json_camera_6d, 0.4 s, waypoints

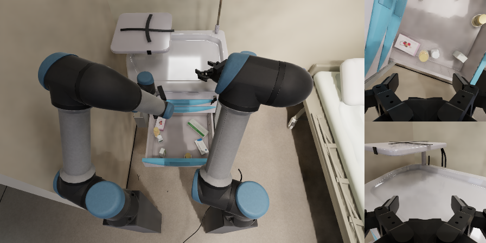R 111 -297 1099, -62 -52 58, 77 -56 32, 85. L -168 -59 1200, 2 50 86, 32 81 -48, 85. Camera 938, -2 -51 -86
{"right": {"position": [0.111, -0.297, 1.099], "rotation": [-0.161, -0.645, -0.747, 0.768, -0.557, 0.316], "gripper": 0.085}, "left": {"position": [-0.168, -0.059, 1.200], "rotation": [0.946, -0.289, 0.145, 0.323, 0.814, -0.483], "gripper": 0.085}}

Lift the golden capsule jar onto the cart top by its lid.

{"right": {"position": [0.110, -0.296, 1.099], "rotation": [-0.161, -0.645, -0.747, 0.768, -0.557, 0.316], "gripper": 0.085}, "left": {"position": [-0.182, 0.059, 1.335], "rotation": [0.992, -0.119, 0.049, 0.128, 0.852, -0.507], "gripper": 0.085}}
